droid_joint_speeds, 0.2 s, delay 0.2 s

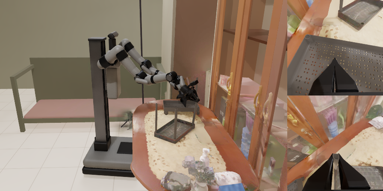R joints -35 -7 41 -79 -13 53 -4, 699 -442 226, 75 -36 -55, -50 -86 -13, 13. L joints -38 -15 -22 -38 -17 14 -50, 641 -132 59, 20 -71 -67, -96 -27 0, 0. Torso joints 504. Base. Camera 501 -2062 842, -10 93 -34, 99 10 0

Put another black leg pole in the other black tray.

[0.28, -0.16, -0.19, -0.39, -0.12, -0.10, 0.09, 1.00, 0.00, 0.00, 0.00, 0.00, 0.00, 0.00, 0.00, 1.00, 0.000, 0.000, 0.000, 0.00]
